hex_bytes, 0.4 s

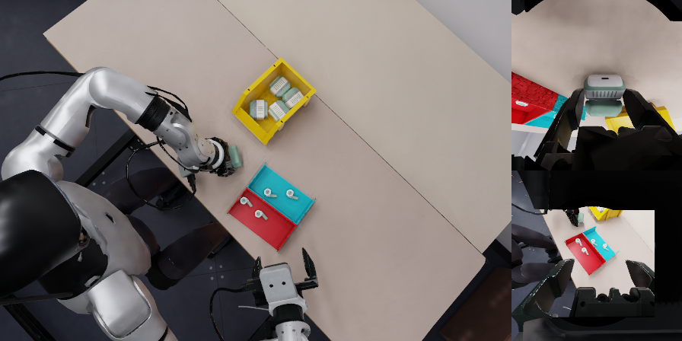R 45 680 -53, -5 63 77, 96 -19 22, 82. L -70 821 164, 32 94 9, -25 0 97, 53. Camera 838, -1 99 17, 100 1 0

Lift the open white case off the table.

8037EE8328307D97E110C7DC7FE76B8057FB804D9B
